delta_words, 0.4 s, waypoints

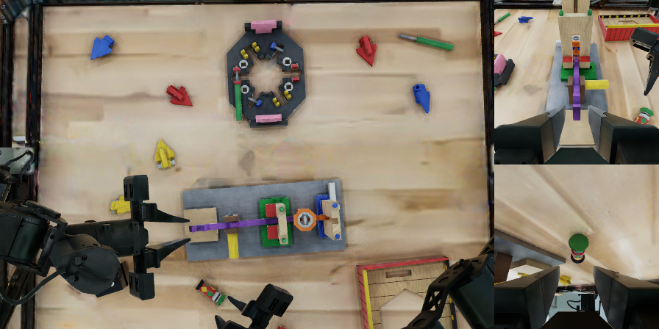R -61 814 -212, -57 71 40, -55 3 -83, 36. L -129 751 -68, 82 57 6, 7 1 -100, 26. Camera 870, -3 100 5, 100 3 0

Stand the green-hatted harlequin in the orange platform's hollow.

R left 28 down 39 away 18 tipnear 1 cw 2 open 1 L right 0 open 1
